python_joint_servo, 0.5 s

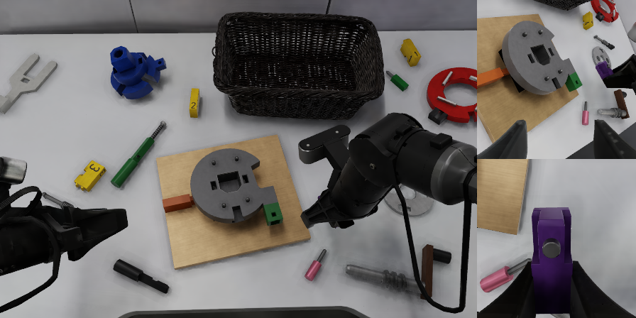R joints 36 94 -55 -3 52 12, 247 -146 80, 5 3 -100, 44 -90 0, 20. L joints 13 53 -20 -71 61 62, 199 160 190, 46 -74 -48, -32 -65 69, 39. Camera -9 9 698, 50 -1 -87, -1 -100 1
right.servo_j([0.622, 1.640, -0.957, -0.046, 0.908, 0.203])
right.gripper.move(0.020)
left.servo_j([0.225, 0.930, -0.351, -1.247, 1.059, 1.084])
left.gripper.move(0.039)

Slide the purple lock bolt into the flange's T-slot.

right.servo_j([0.826, 1.642, -1.094, -0.029, 0.989, 0.514])
right.gripper.move(0.000)
left.servo_j([0.240, 0.863, -0.344, -1.218, 1.054, 1.063])
left.gripper.move(0.040)
